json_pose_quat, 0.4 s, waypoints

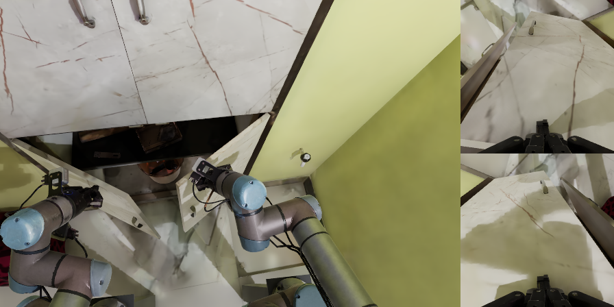R 419 -33 999, 46 29 -84, -46 89 5, 0. L 388 308 1008, 50 -24 -83, 36 93 -5, 0. Camera 102 25 1999, 35 -13 -93, -10 -99 10
{"right": {"position": [0.419, -0.033, 0.999], "rotation": [0.268, -0.220, 0.933, 0.092], "gripper": 0.000}, "left": {"position": [0.388, 0.308, 1.008], "rotation": [0.281, 0.168, 0.942, -0.078], "gripper": 0.000}}

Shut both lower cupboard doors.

{"right": {"position": [0.442, -0.011, 1.001], "rotation": [0.306, -0.206, 0.924, 0.094]}, "left": {"position": [0.415, 0.286, 1.007], "rotation": [0.318, 0.154, 0.932, -0.082]}}
